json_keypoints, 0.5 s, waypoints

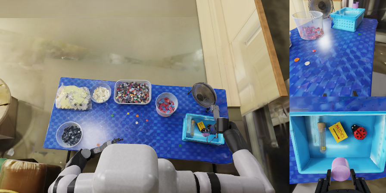R 269 -434 164, 1 1 -100, -18 -98 -1, 42. L 218 111 40, 30 -82 -48, -94 -34 0, 58. Camera 58 -22 1419, 34 -2 -94, -2 -100 1
{"right": {"points": [267.0, -434.8, 283.6, 274.3, -403.6, 163.9, 263.1, -464.5, 163.3]}, "left": {"points": [182.9, 209.7, 97.7, 181.5, 97.7, 39.6, 255.2, 124.2, 39.5]}}

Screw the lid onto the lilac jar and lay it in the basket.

{"right": {"points": [263.8, -442.2, 271.6, 266.4, -432.1, 151.6, 262.8, -451.8, 151.6]}, "left": {"points": [182.9, 209.6, 98.0, 181.8, 97.9, 39.4, 254.9, 124.1, 39.6]}}
